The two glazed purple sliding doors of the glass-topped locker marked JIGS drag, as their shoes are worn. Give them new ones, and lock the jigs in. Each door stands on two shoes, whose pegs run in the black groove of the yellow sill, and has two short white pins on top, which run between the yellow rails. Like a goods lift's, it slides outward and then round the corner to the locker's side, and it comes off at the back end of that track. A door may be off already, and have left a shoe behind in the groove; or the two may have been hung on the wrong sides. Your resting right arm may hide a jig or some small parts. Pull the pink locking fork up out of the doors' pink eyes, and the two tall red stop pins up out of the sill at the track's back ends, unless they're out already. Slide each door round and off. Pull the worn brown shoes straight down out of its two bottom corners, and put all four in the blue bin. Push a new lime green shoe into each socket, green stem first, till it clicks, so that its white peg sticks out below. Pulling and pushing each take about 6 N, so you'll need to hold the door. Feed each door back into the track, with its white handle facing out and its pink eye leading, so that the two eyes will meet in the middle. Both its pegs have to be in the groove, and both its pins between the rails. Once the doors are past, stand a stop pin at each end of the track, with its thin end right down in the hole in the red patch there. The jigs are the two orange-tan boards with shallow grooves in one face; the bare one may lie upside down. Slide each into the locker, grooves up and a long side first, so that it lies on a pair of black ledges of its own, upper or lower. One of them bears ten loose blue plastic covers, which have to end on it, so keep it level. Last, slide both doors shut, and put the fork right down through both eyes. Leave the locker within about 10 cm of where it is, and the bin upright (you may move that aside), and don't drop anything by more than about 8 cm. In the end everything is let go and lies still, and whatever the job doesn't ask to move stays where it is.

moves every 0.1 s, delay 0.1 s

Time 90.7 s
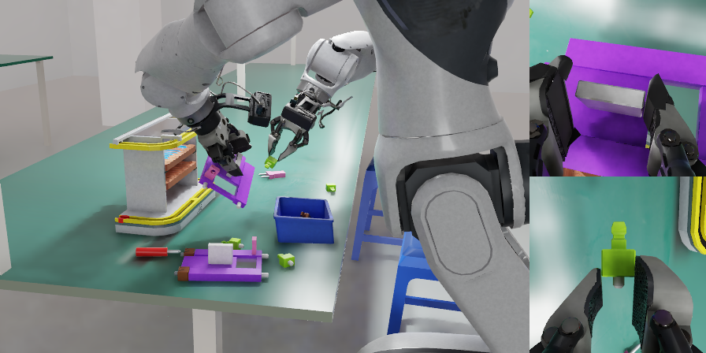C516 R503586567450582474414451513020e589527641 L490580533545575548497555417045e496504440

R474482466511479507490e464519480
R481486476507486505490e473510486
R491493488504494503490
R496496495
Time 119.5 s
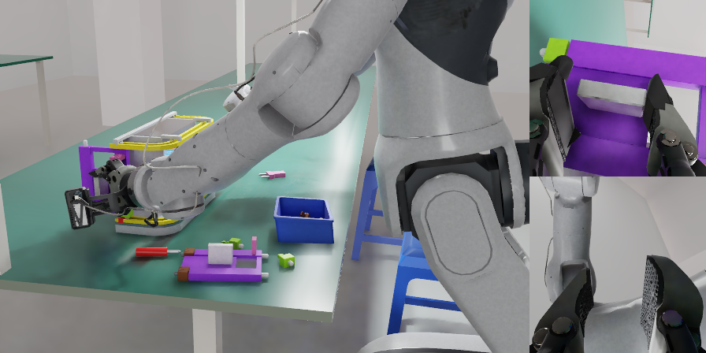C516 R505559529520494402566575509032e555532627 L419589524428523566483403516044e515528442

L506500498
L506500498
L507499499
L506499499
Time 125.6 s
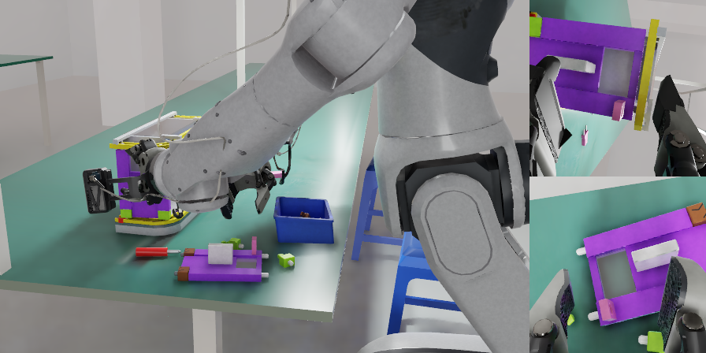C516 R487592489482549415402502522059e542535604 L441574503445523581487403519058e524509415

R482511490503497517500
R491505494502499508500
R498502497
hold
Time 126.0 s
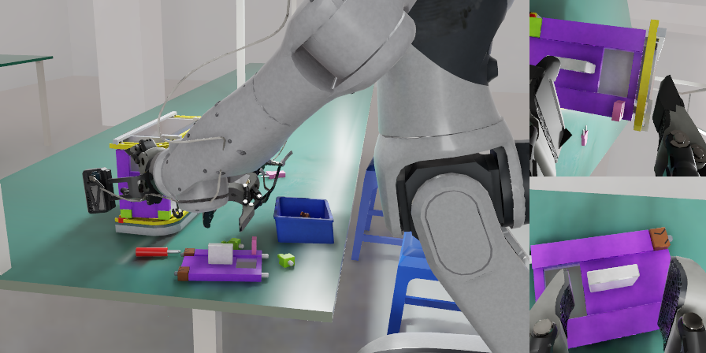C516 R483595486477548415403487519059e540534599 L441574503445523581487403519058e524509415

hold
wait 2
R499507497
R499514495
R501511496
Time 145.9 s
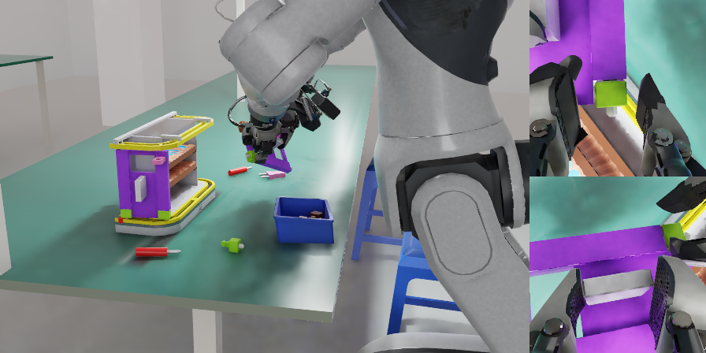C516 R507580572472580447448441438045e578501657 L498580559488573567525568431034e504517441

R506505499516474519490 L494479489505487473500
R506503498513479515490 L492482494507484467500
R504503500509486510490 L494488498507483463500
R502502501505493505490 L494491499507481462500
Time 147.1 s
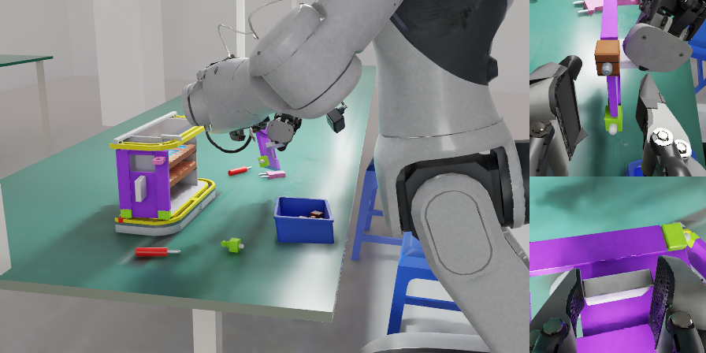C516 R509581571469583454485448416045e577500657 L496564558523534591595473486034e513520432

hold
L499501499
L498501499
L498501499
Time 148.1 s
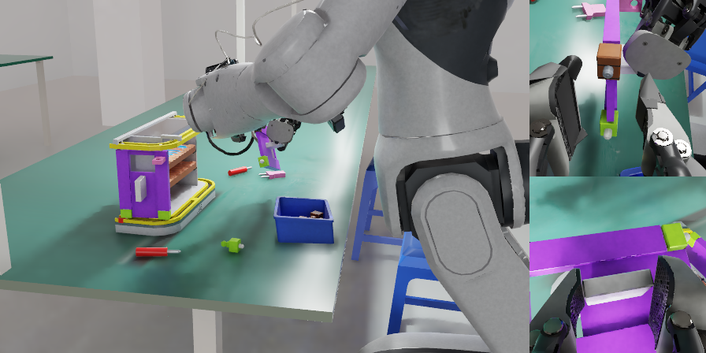C516 R509581571468583454485448416045e577500657 L496566561522533592595472487034e514523434

L504506519
L503503512
L501501504500501500466
L499500501500500501466
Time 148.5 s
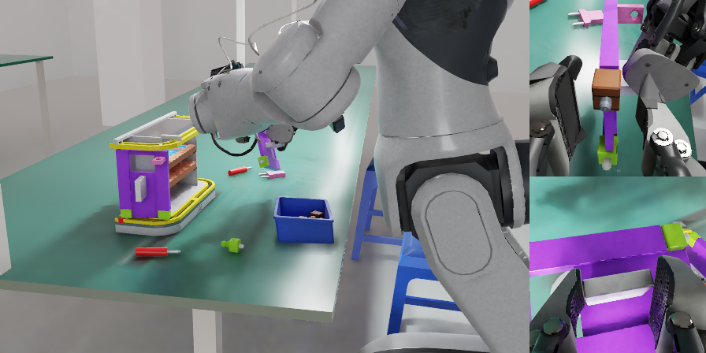C516 R509581571468583454485448416045e577500657 L497567566523533591595472486022e514525439

L500500501500500500479
L501500501500500500484
L501499501500500500484
L501499500500500500484
L499498495
L498497491
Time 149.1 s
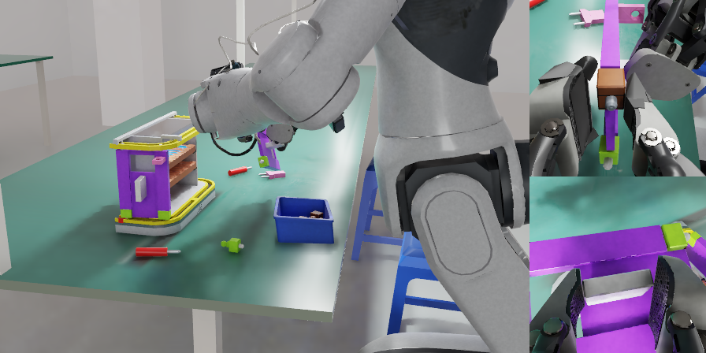C516 R509581571468583454485448416045e577500657 L497567566523534591595473487017e514525438

L498497492
L498497493
L498497493
L498497492
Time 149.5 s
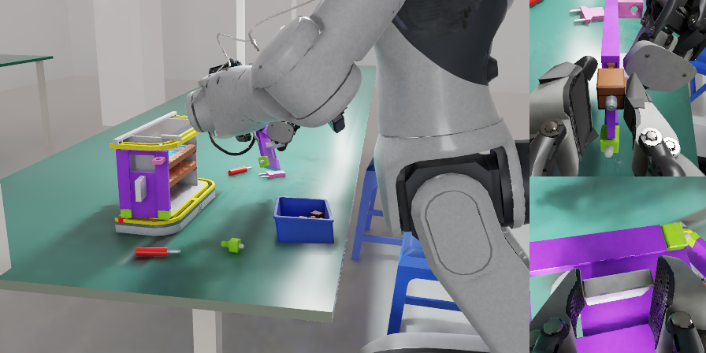C516 R509582571468583454485448416045e577500657 L496566563523534591595473486017e514523436

L499498495
L499498496
L499497495
L498496493
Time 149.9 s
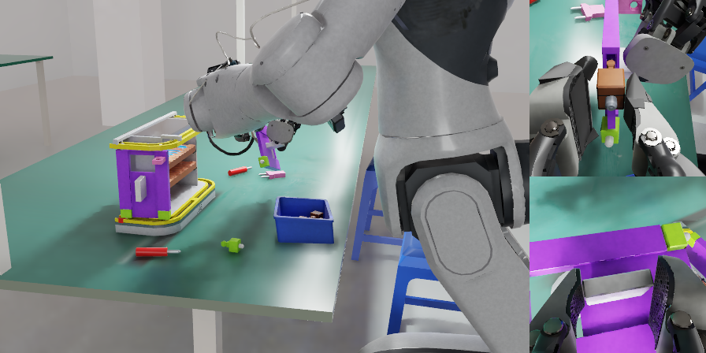C516 R509582571468583454485448416045e577500657 L496566561523534591595473487017e514522434

L499497495
L499499498
hold
hold
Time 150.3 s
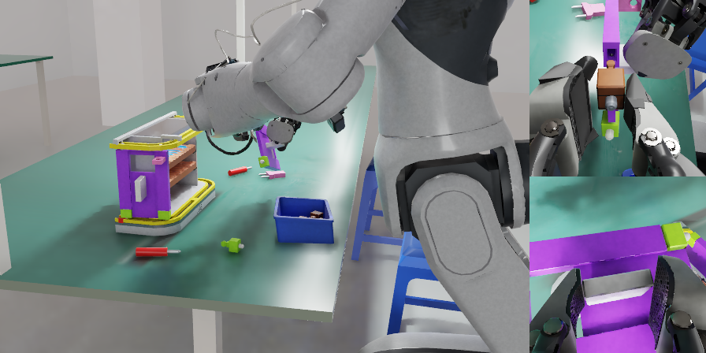C516 R509582571468583454485448416045e577500657 L495565559523534591595473486017e514521432

hold
L499497489
L498494478499500500490
L513511469492501499490
L531527466486503498490
L545538464483504497490
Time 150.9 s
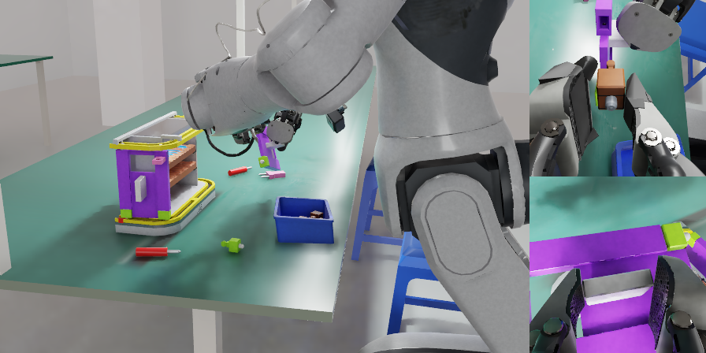C516 R509582571468583454485448416045e577500657 L500569548525543587595470488017e517517426

L547539464482504497490
L548541465482504497490
L546540467483504497490
L533540481489503498490
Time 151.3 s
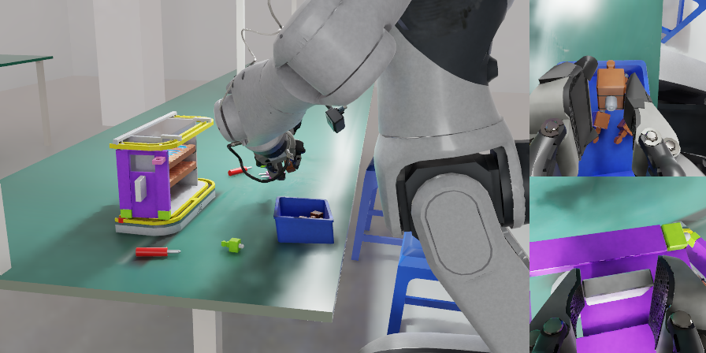C516 R509582571468583454485448416045e577500657 L520588534531563571593464491017e521516422

L519540495495502499490e511520509
L509534503e509521512
L506527505
L502514503500500500520
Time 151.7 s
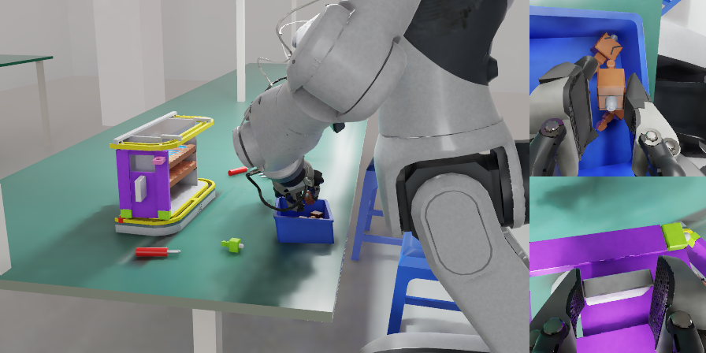C516 R509582571468583454485448416045e577500657 L523599534532565569593463491017e524520423

L502505500499500500520
L500501500500500500517
hold
hold
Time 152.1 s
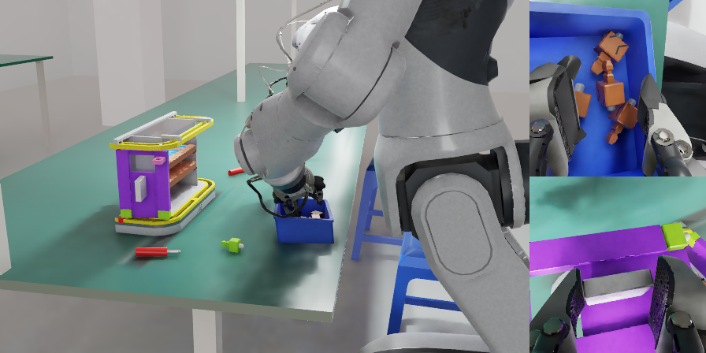C516 R509582571468583454485448416045e577500657 L524601534532565569592463492035e524521425

hold
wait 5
L499488497
L498477495
L492468494498496507507
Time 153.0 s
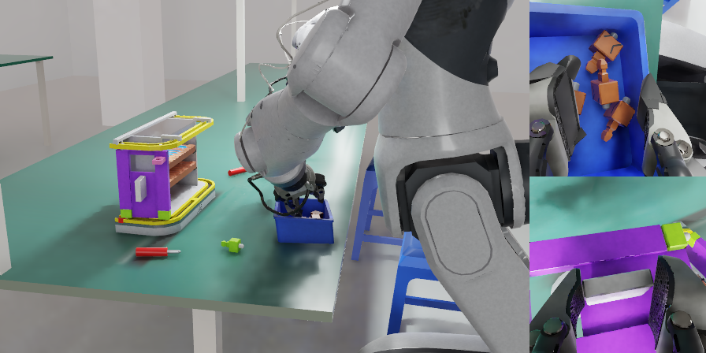C516 R509582571468583454485448416045e577500657 L524597533533565569592462491035e525519422

L489464494496493514507
L485474496494488519500
L479487497492482522500
L471495493489478518500
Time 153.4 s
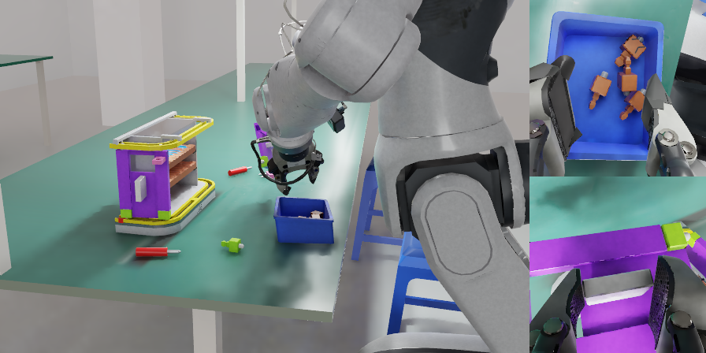C516 R509582571468583454485448416045e577500657 L515588531499576565599490513042e526513417

L464498491488475513500
L461500485489470508500
L464501481490467504500e510522513
L470511471495464501500e520519507
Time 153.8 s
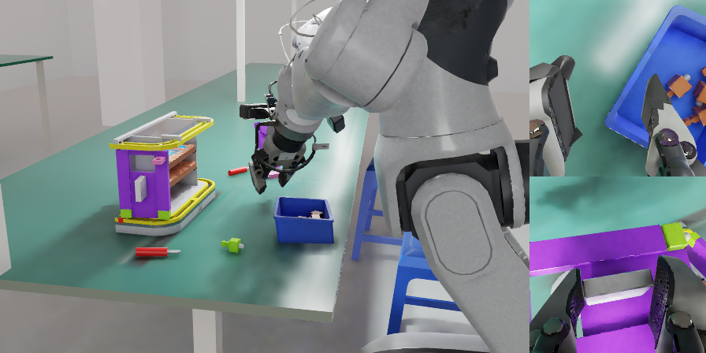C516 R509582571468583454485448416045e577500657 L498588524465584541584509554042e531518418

L473518465501460501500
L481529456506462501500
L486532457511465502500
L494533468506477500500e547513503
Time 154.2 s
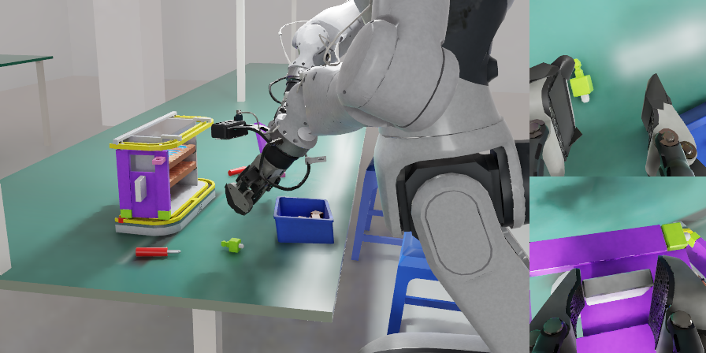C516 R509582571468583454485448416045e577500657 L488597508444579524543503590042e541524420

L497528485502490499500e535515510
L499514496501496499500
L499505496
hold
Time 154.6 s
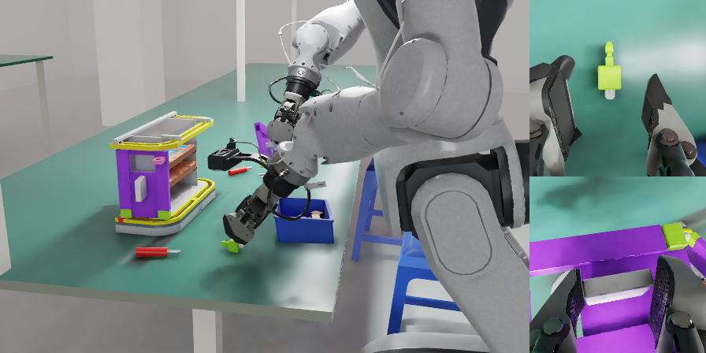C516 R509582571468583454485448416045e577500657 L487604505443579520535501594042e552527422

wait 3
L498504500
L498508501
L497508501
L498505501e511506506
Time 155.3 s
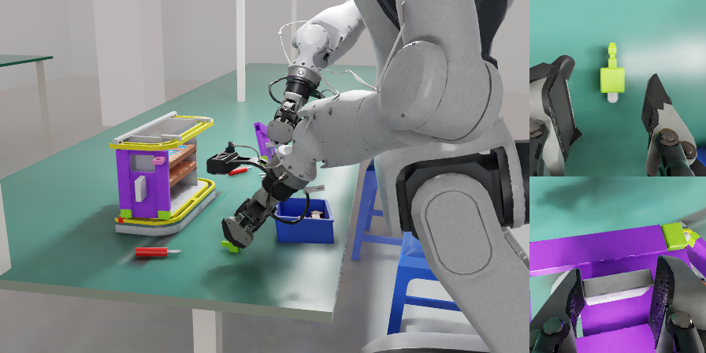C516 R509582571468583454485448416045e577500657 L487606505443580520534501594042e553528423

L498505501e514507507
L499507500
L499507500
L498506501
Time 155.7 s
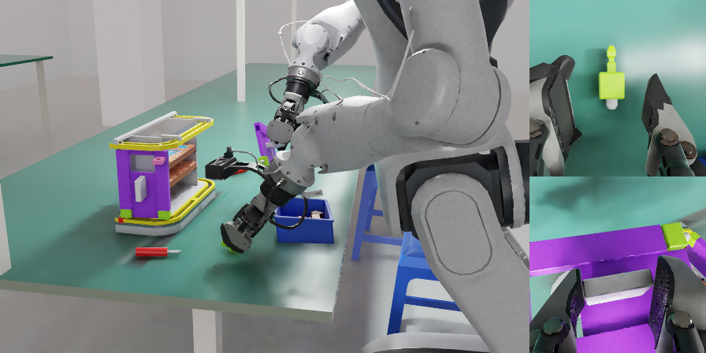C516 R509582571468583454485448416045e577500657 L486609505443580520534501594042e556530425

L498503501500499500460
L498501501501499500460e505503504
L499500501501500501471e505502503
L500500499500500500485
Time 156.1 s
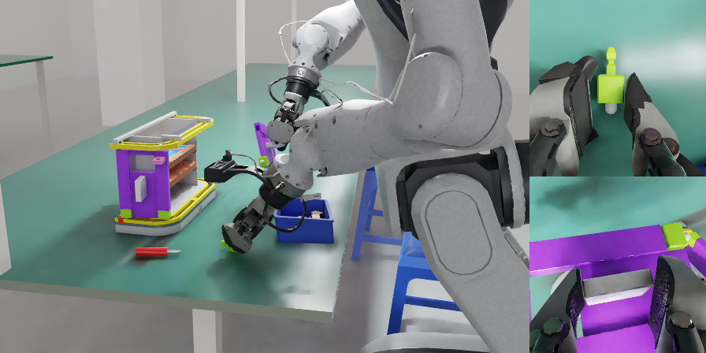C516 R509582571468583454485448416045e577500657 L486610505442579520534500594016e556531426

L500500500500500500485
L500500500500500500485
hold
hold
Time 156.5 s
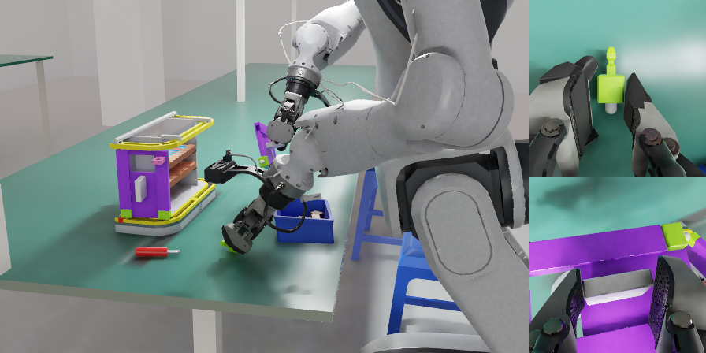C516 R509582571468583454485448416045e576500657 L486610505442579520534500594016e556530425

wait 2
R502502501503497499490 L500488500
R504504502506494499490 L500477500
R505506501507492499490 L501467511499508497490
R506507501509491498490 L502464521498514494490e482495494
R505506501508492498490 L504463539498525492490e470501503
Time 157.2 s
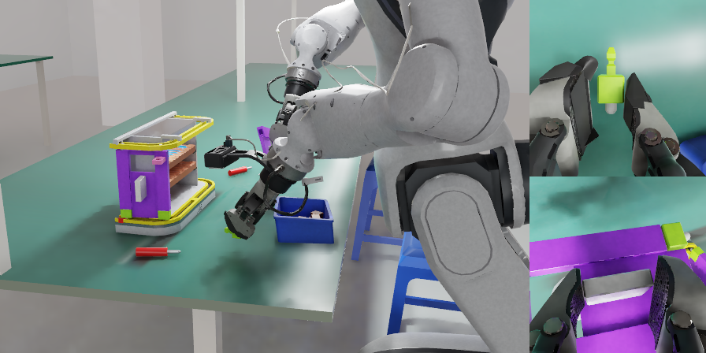C516 R512584573475588461492458410045e573500656 L488599509450583524543500590016e550529424

R504503500506493499490 L509467550497532488490
R502502500504496500490 L509465554498535488490
Re492493500 L508462557499535488490
Re493492501 L504461554502536490490
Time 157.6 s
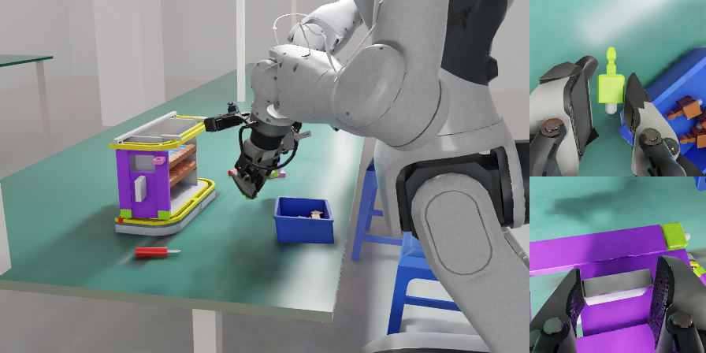C516 R512585573478591464497463407045e570500656 L495587530485592537580490559016e534531432

L499460554506537492490
L501467548507533493490
L506472546508531493490e454489538
L504484527504518496490e465485520
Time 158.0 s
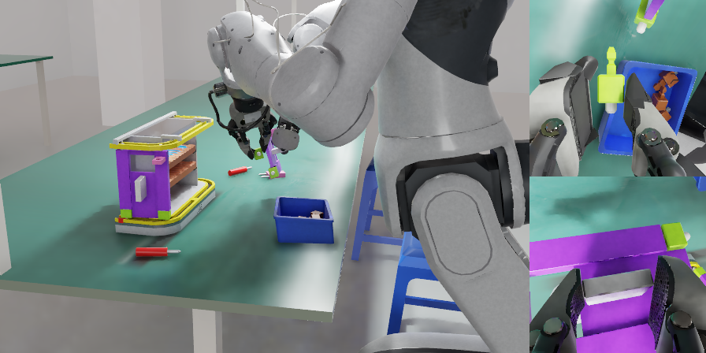C516 R512585573477591465498463407045e568498656 L499574550519587546596474510016e518532446

L497493510501506500490
Re495492501 L500498503500503500490
Re494492501 L501499503e487488497
L502498504501503499490e485485497
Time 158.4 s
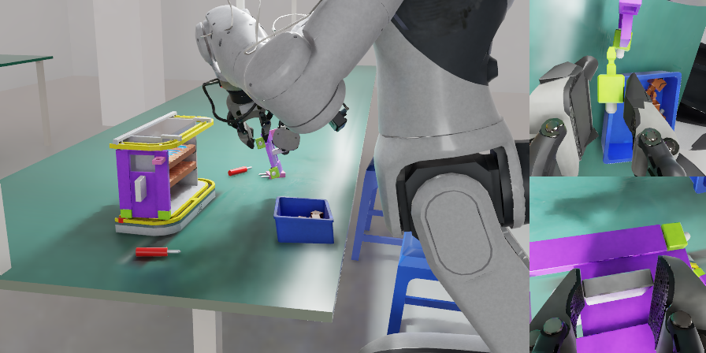C516 R512585573478591465498463407045e568497656 L499572554522586546596473504016e510528450

L500498502501503500490
L501498503501503500490
L503498504501504499490
L502497504501503499490e488489501
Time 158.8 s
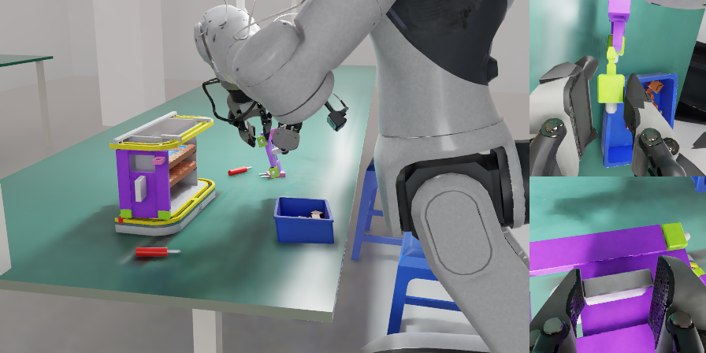C516 R512585573478591465498463407045e567497656 L500572555525585546596472499016e506524449

L501497503500502500490e487486499
hold
Re497495500
Re497495500
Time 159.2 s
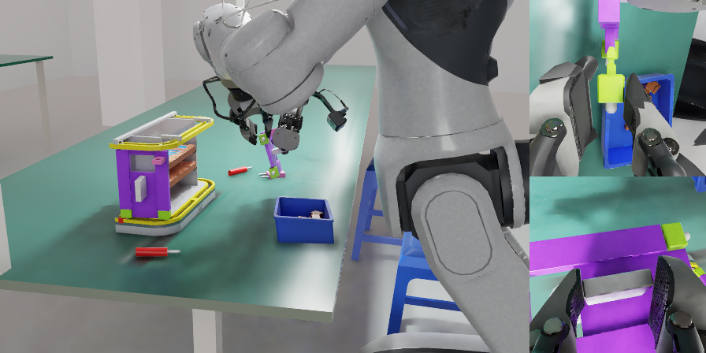C516 R512585573478591464498463407045e567496656 L500571556526585545596472497016e503522450

hold
hold
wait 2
L500501503
L500501506499501500490
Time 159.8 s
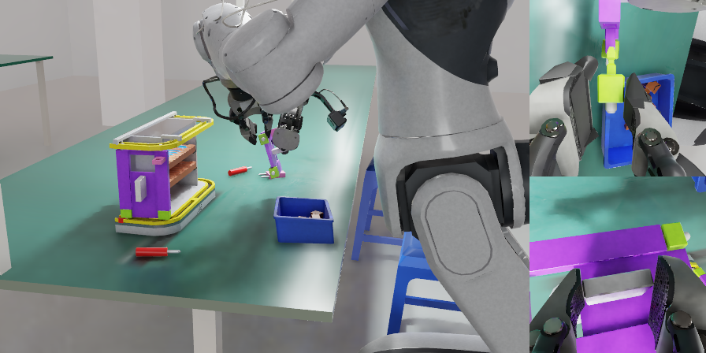C516 R512585573478591465498463407045e566495656 L500571556526585545596472497016e503522450

L500501508
L500501506498501500490e490492507
L501501506e489490505
L500501506
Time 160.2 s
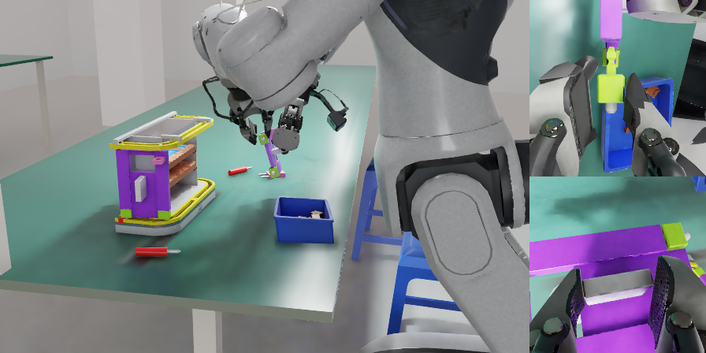C516 R512585573478591465498463407045e566495656 L500571558527586543596472497016e501521453

L501501505
L501501506
L501501507
L501501506e494493504
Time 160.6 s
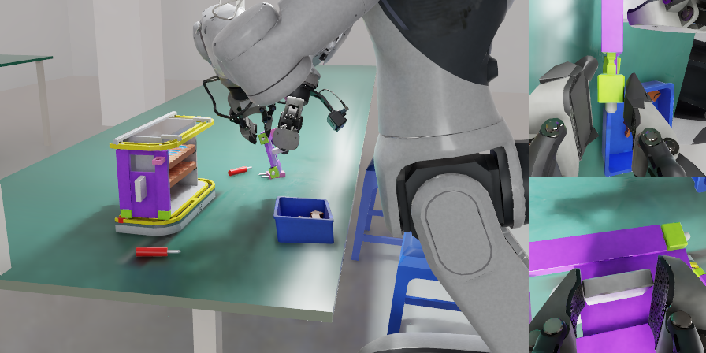C516 R512585573478591465498463407045e566495656 L500572561527586543596472497016e499519455

L501501506e493492503
L500501505
L501501504
L501501505
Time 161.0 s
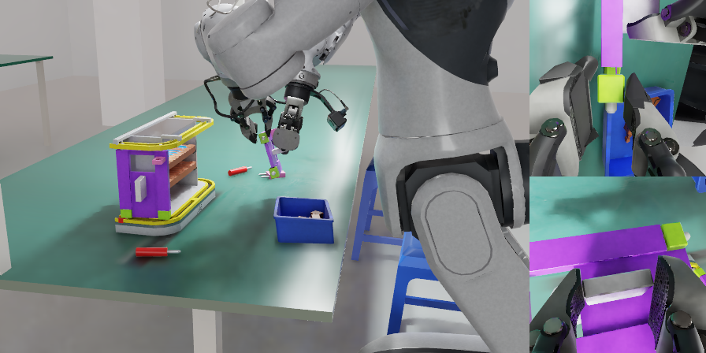C516 R512585573478591465498463407045e566495656 L500572563527586543596472497016e498518457

L501501506
L501501507
L501501508
L502501506e496496504
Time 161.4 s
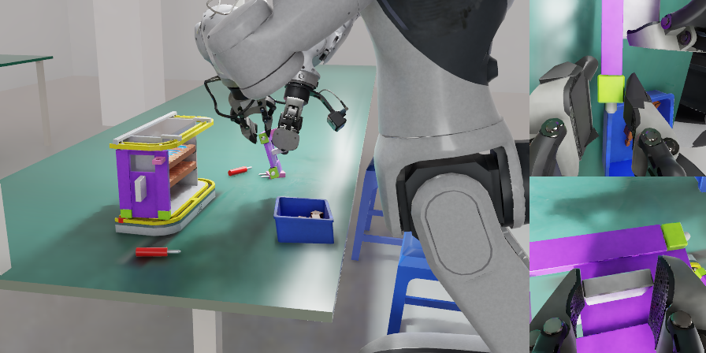C516 R512585574478591465497464407045e566495656 L500573564527586543596472497016e497518458

R501498497 L502500504e496495501
R501498496 L502499503
R501498495 L502499502
R501498495 L502499502
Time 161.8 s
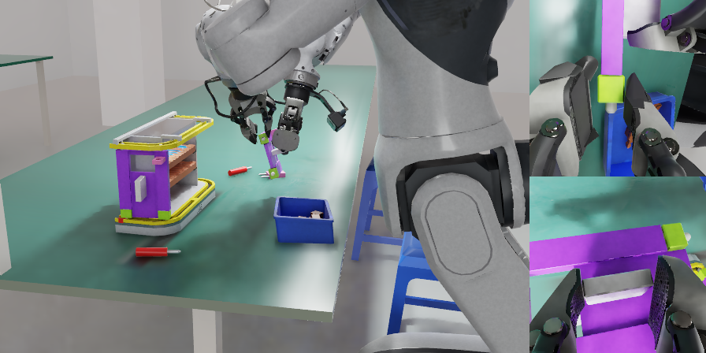C516 R512586574478591466497464407045e566495656 L500573565526587543596472497016e496517459

R501498495 L502499502
R501498495 L502499502
R501498496 L502499502
R501497495 L502499502501500500519
R501497495 L502499502501500500519
R497497504495505498490 L500493496501500500515
R493499518492512495490 L497488488
R487499535488522492490 L494485484
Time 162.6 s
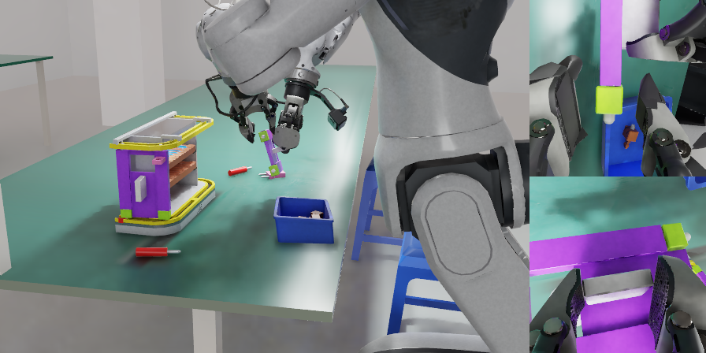C516 R512584574478589459491457410045e570494657 L501570563527586544596472497034e496516457

R485498543484529490490 L493485485
R482497550481534488490 L496491491
R483496550480535487490 L498497497e495491497
R483498546479534486490 Le494491499
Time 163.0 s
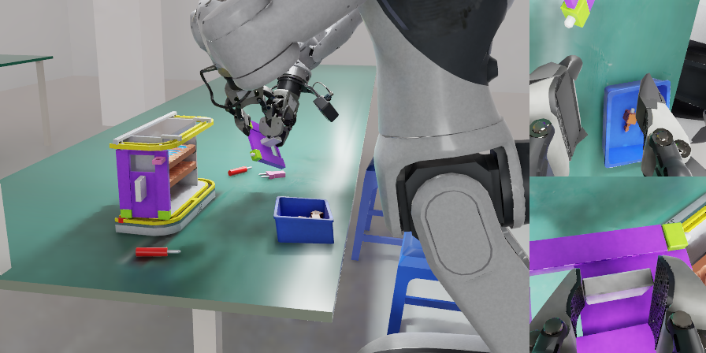C516 R505581589471579446447440440045e581493659 L499566560527586544596472497034e496514453

R483499540478534485490 L498500498
R484501532477533484490
R484502525477532483490
R483505519476530482490
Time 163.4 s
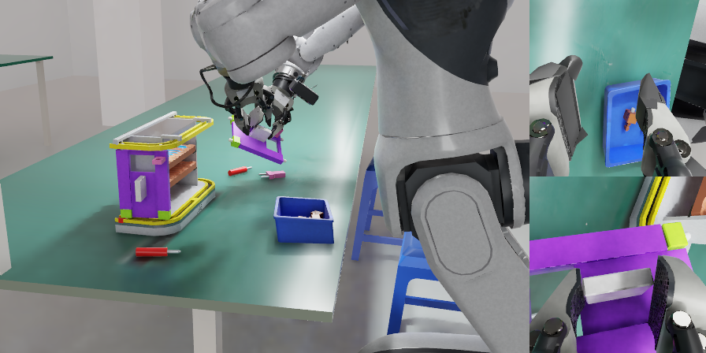C516 R498579600459566436417444495045e585493659 L499566560526586544596472497034e495512453

R482505515475529482490
R480505513474528482490
R478506514474527482490
R475506518473526483490 Le496494500
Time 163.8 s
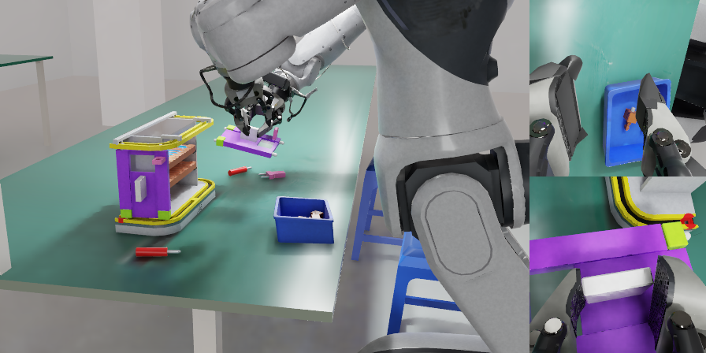C516 R488580606447552433416476548045e582497658 L499567559526586544596472497034e495512453

R473505520471526483490e490520494 Le496494500
R471506523470525483490e488522492
R471507523470524484490
R469508524470524485490
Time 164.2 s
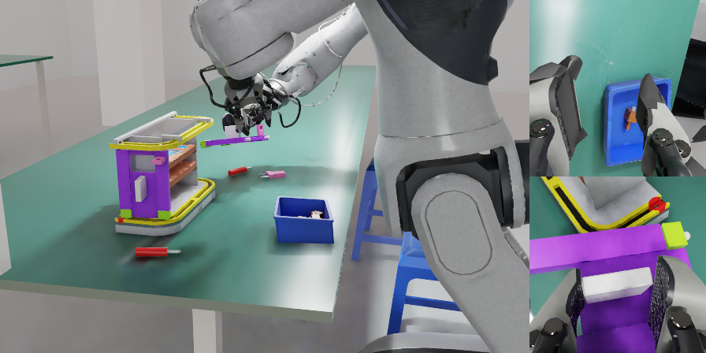C516 R476581615433537436440523576045e577504655 L499566559526586544596472497034e494511453

R467507523469523485490
R465508519468522486490
R464508516468522486490
R461509508468522486490
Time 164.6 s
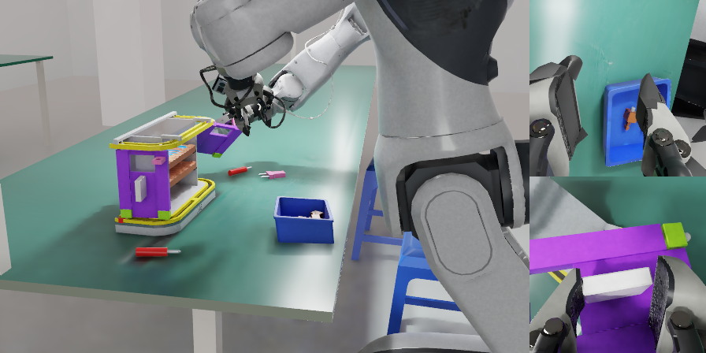C516 R462583624419525447477569569045e569512650 L499567559526586544596472497034e494510453

R457508503467522487490
R453509491466521489490e478532470
R450510483466520490490e476534463
R456509475471518493490
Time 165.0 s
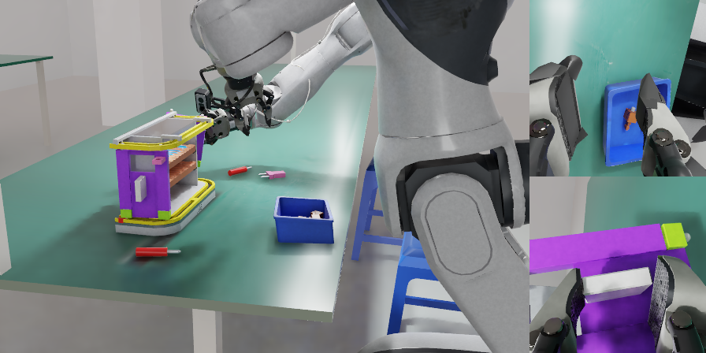C516 R443587623409519464509595529044e560521640 L499566559526586544596472497034e494510453

R462507471478516495490
R476503472487509497490
R488500475495502499490
R496499490 Le497496501
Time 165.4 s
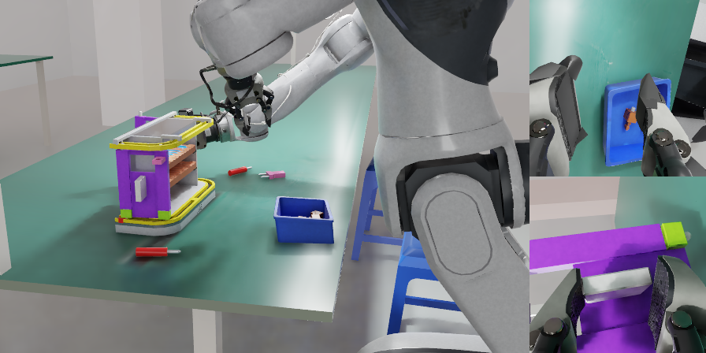C516 R432590613405518473517598508044e554528631 L499566559526586544596472497034e494510453

R499499498 Le497495501
hold
hold
hold
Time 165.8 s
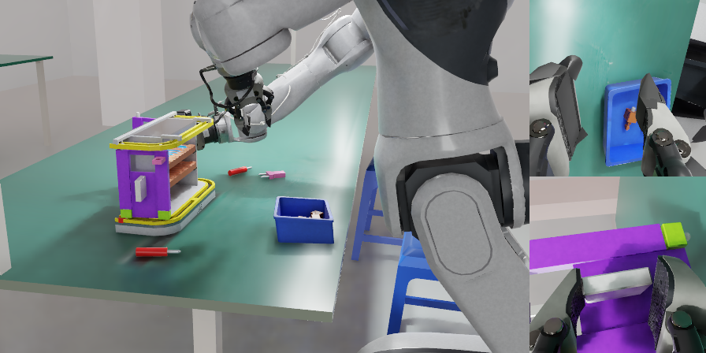C516 R432589612405518473517598507044e554528631 L499567559526586544596472497034e493509453

hold
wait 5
R500499497501501500490
R499499494
R500499492
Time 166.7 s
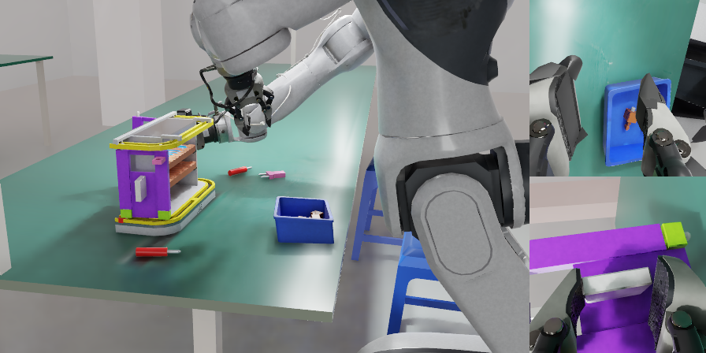C516 R432589612405518475517598509044e554528631 L499566559526586544596472497034e493509453

R500500492
R500500491
R500501493
R500501492
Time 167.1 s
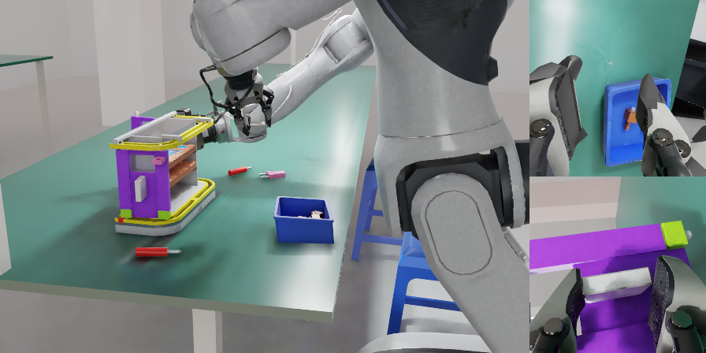C516 R431589610405518475516598509044e554528631 L499566559526586544596472497034e493509453

R500501491
R500501492
R501500494
R503500496
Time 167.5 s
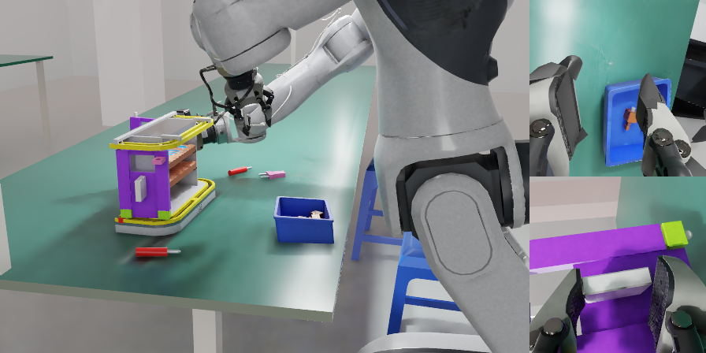C516 R431589608405518475516598508044e554528631 L499566559526586544596472497034e493509453

R504499497500500499490
R505500498
R507500497500499498490
R508502497499499497490
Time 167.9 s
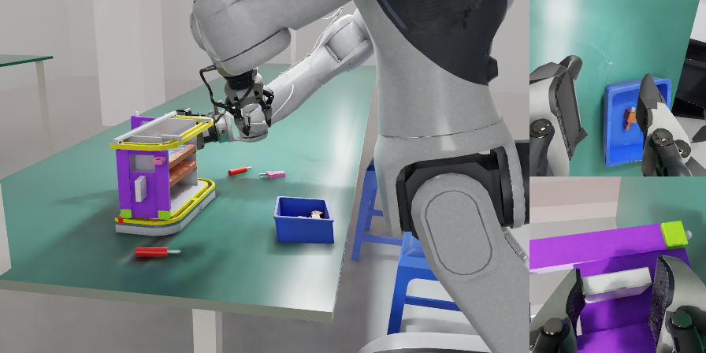C516 R433588607405520475518598509044e555528632 L499566559526586544596472497034e493509453

R508501497
R508501497499500497490
R505501497
R502500498
